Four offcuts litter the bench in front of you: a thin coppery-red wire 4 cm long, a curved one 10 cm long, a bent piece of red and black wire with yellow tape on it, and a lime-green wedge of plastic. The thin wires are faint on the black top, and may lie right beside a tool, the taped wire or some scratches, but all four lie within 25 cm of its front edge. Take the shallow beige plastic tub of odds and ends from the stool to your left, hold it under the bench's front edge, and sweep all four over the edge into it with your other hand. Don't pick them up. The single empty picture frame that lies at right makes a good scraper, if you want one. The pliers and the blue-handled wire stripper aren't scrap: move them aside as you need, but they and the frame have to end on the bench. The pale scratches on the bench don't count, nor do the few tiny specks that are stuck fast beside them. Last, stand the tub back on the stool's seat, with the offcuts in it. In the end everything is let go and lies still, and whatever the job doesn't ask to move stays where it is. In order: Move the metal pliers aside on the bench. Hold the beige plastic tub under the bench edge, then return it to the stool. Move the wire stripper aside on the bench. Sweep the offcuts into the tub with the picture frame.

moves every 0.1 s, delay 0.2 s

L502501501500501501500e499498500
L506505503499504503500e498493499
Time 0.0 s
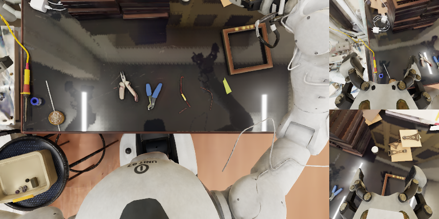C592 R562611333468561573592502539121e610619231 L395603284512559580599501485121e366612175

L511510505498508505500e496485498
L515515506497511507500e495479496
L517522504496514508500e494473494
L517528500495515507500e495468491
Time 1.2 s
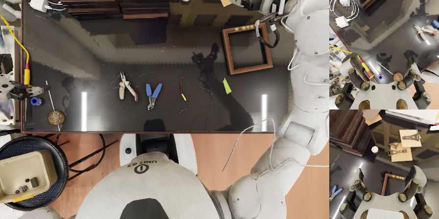C592 R562611333468561573592502539121e610619231 L406629276543572555580498441121e365580164

L478504475496495490500e511476482
L480500480498495491500e510481485
L483499485499495494500e508486488
L489499491500497496500e505492492
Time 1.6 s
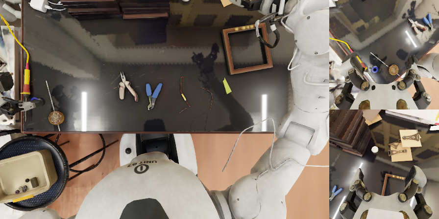C592 R562611333468561573592502539121e610619231 L399633265552568552581481444121e369569157

L495499496e502497496
L498500499
hold
hold
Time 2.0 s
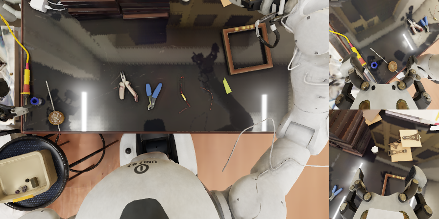C592 R562611333468561573592502539121e610619231 L395633262553565554582477447121e371566154

hold
R493503495499499499500 L498502491499498501500
R487506490497499498500 L496505482499496502500
R473512480495498497488 L493511464498494503500
R462516472493496496488e503490501 L491515450496492503500
R456519468493495495484e503486503 L490517444495491503500
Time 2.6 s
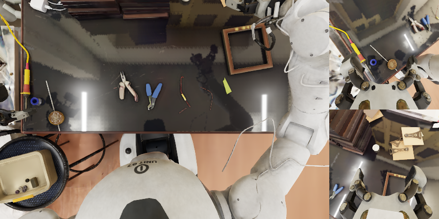C592 R559614330469564570592502540119e610619231 L394634256550566556584478450121e374562150

R460518469493496493490 L491517444496490503500
R458518468492495494486 L491516444496490503500
R456517468493495495490 L491516444496490503500
R456518468493495495486e491485515 L491516445496490503500
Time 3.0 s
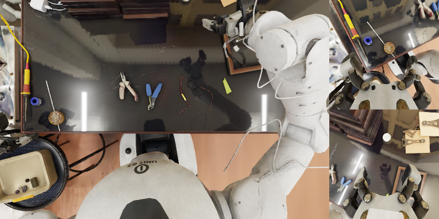C592 R543621318470574561590500544100e609616233 L389641234539572557591481463121e388552138

R456518467492495495490e493474516 L491517445496490503500
R459517468493495494486 L491519446498491504491
R458516469493495494490 L492521448500491506491
R457518468492495494486e479473522 L492523449501490507483
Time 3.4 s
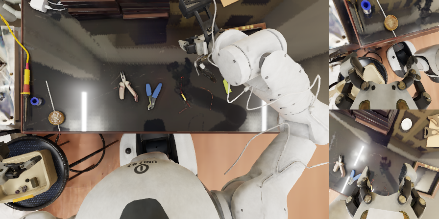C592 R525629304472582550587500549084e605610240 L385648211527577558596485476119e402548127

R458518468493495494490 L492524450502490507487
R459517469493495494486 L492524450502491507482
R458518468492495494490e465480522 L492525450501491507488
R459518469493496494486 L492522457501491506486
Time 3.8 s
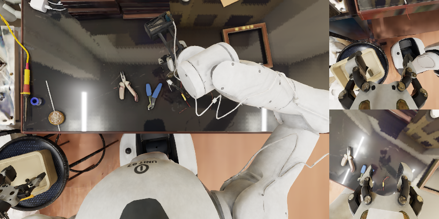C592 R508637291476589538584500554067e595602249 L381658190511579560599497486100e417553116

R459518470493496494490 L493518464501493505491
R459519469492495494486 L495512476501495503493
R459518469493496495490 L497507485501496502500
R465515473494497496489 L499503493
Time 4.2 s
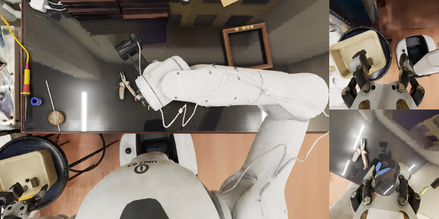C592 R491645278481595526581500559050e580597257 L378666173498579562600505496084e427559110

R471513477495497496493 L499501497
R481510486497499497494 Le497497502
R488506490498501498500
R495503495
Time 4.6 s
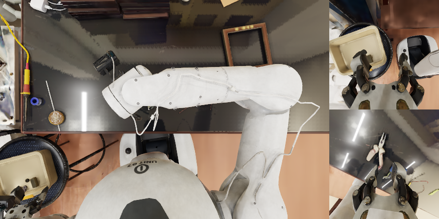C592 R477650268485598516577501564037e565596261 L378667171495578562600507499082e429560109

R498501498
R500501499
hold
R501503499498500499500
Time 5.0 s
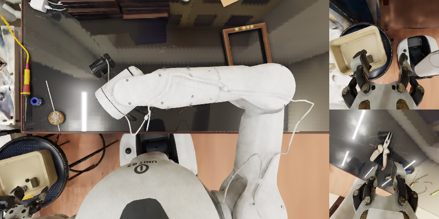C592 R475651267486598514577502564036e561596261 L378667171495578562600507499082e429560109

R501506498497500497500
R501507498497499497500
R501506498498499497500
R502507499497500497500e496485500
R501507499497499497500e495483499
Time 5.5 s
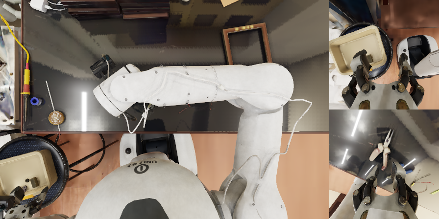C592 R476654266489599510577502564036e560595261 L378667170496578562600507499082e429560109

R502505502499499497500
R502506500498499497500
R501507499
R500507500e497489499
